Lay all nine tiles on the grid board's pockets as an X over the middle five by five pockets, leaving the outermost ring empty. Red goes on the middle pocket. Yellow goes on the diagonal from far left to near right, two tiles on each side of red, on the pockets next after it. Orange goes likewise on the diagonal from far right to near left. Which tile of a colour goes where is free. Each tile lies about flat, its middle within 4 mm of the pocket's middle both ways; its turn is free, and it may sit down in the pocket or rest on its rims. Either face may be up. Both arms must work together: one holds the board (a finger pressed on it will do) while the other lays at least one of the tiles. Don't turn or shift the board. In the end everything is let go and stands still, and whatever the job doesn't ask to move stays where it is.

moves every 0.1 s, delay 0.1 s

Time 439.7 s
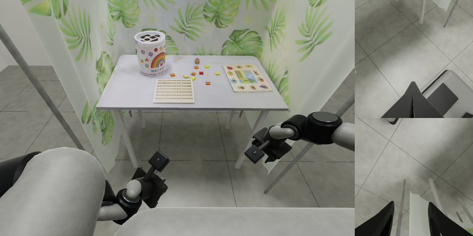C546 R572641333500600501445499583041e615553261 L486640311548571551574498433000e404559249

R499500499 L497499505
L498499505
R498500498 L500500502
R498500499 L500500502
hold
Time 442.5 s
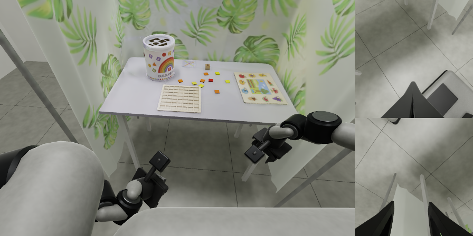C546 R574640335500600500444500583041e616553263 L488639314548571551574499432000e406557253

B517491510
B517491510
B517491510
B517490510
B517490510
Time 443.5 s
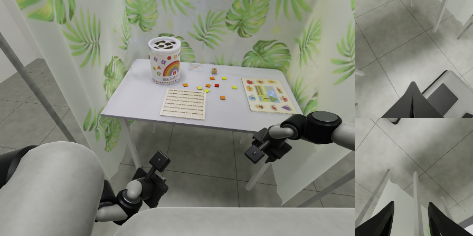C547 R576639333500600500443500582041e620552262 L491639311548571552574499433000e409557250

B517490510
B516490510
B516490510
B516491510
B517491510
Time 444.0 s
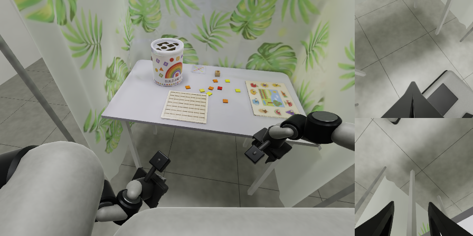C545 R578636336500600500443500582041e622549265 L492636313547571552575499434000e411554251

B517491511
B517490511
B517490510
B517490510
B517490510
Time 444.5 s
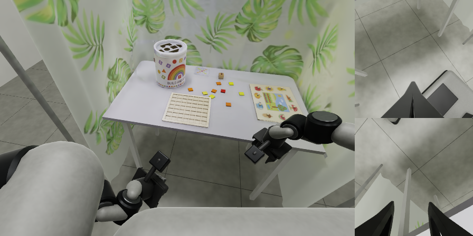C546 R572643333500600500444500583041e615555261 L486642312548571552574499433000e404560250

B517490510
B517490510
B517490510
B517490510
B516490510
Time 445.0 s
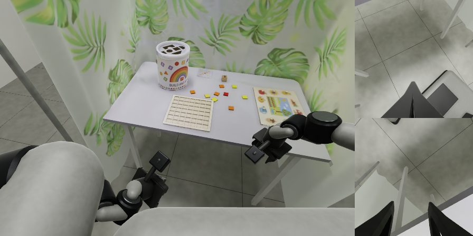C546 R577640332500600500445500583041e619552259 L491639311548571551573499432000e409557251

B516490510
B516490510
B517491510
B517491510
B517491510
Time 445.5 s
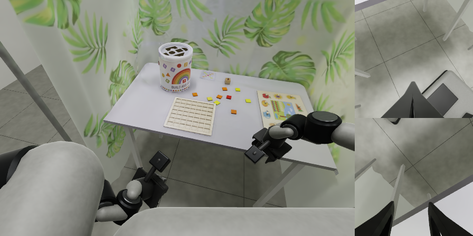C546 R577640334500600500443500582041e620552262 L491639312547571552574499433000e410557250

B517490510
B517490510
B517490510
B517490510
B516490510
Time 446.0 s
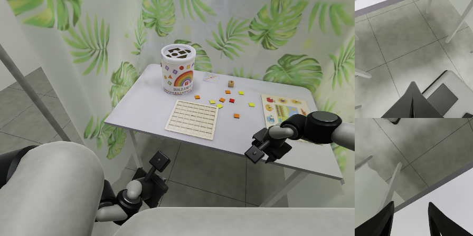C547 R579644331500600500443500582041e622556260 L493643309547571552574499433000e412561247

B516490510
B516490510
B517490510
B517490510
B517490510
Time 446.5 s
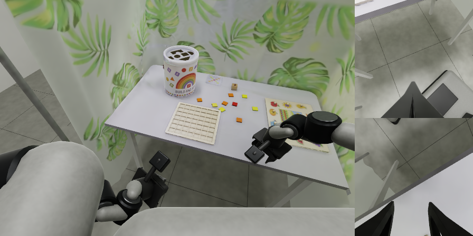C545 R577637335500600500445500583041e619549262 L491636314548571551573499432000e408554254

B517490511
B517490510
B516490510
B516490510
B516490510
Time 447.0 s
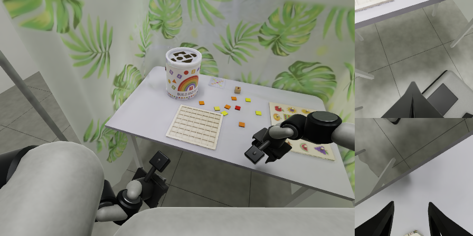C546 R577640334500600500444500583041e620552262 L491639313548571552574499433000e410557251

B517490510
B517490510
B517490510
B517490510
B516490510
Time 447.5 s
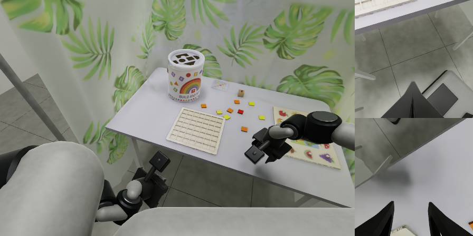C546 R577640332500600500444500583041e619552260 L491639311548571551574499432000e409557251

B516490510
B516491510
B517491510
B517491511
B517490510
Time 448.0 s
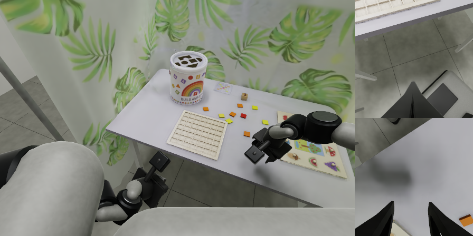C546 R579641337500600500443500582041e622554265 L493640314547571552575499433000e412558252

B517490510
B516490510
B516490510
B516490510
B516490510
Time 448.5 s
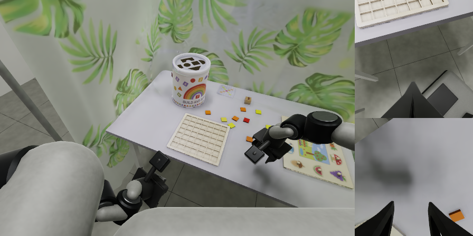C546 R576640334500600500443500582041e620552262 L491639311547571552575499433000e409557249

B517490510
B517490510
B517490510
B517490510
B516490510
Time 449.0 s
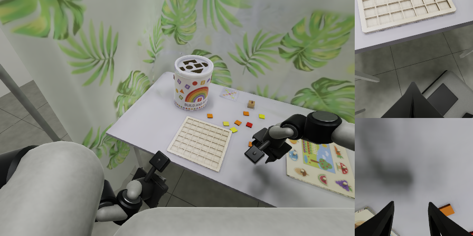C547 R576641334500600500444500583041e619553262 L490640312548571552574499433000e408558251

B516490510
B516490510
B516490510
B517490510
B517490510
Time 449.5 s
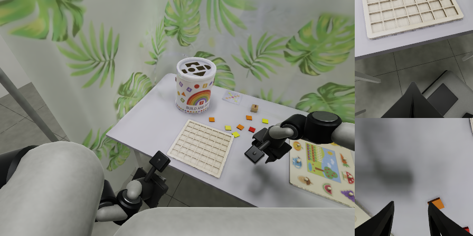C546 R574640339500600500443500582041e617553267 L488639317547571552575499433000e407557255

B517490510
B517490511
B516490510
B516490510
B516490510
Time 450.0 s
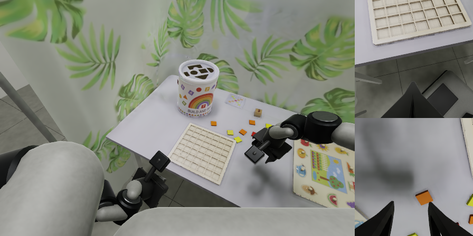C546 R577640335500600500443500582041e621553264 L492640313547571552574499433000e410558252

B516490510
B516490510
B516490510
B516490510
B517490510
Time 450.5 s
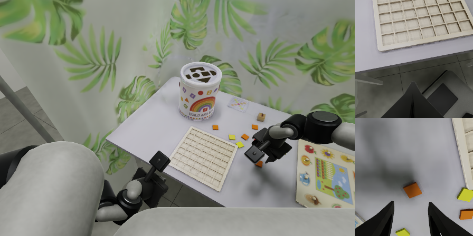C546 R576641336500600500444500583041e619553264 L490640315548571551574499432000e408558254

B517490510
B517490510
B517491510
B517491510
B517491510
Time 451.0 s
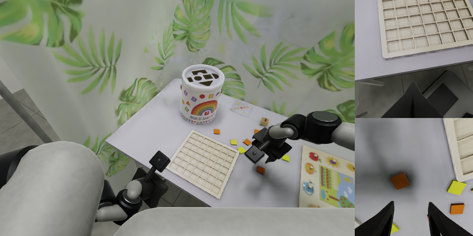C546 R579637338500600500443500582041e623549267 L493636316547571552575499433000e412554254

B517491510
B517491510
B517492510
B517492510
B517492510
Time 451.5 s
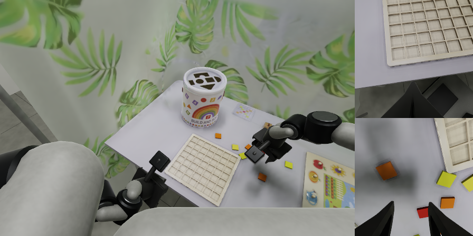C546 R576638334500600500442500582041e620550263 L491637311547571553575499434000e410555249

B517492510
B517492510
B518492510
B518492510
B518492510
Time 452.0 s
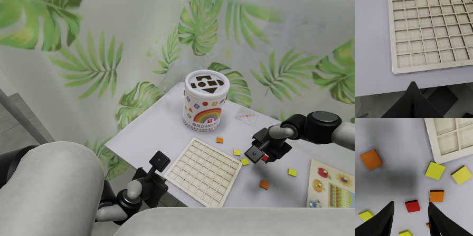C546 R579642334500600500444500583041e622554262 L493641312548571552574499433000e411559251

B518492510
B517492510
B517492511
B517492510
B517492510
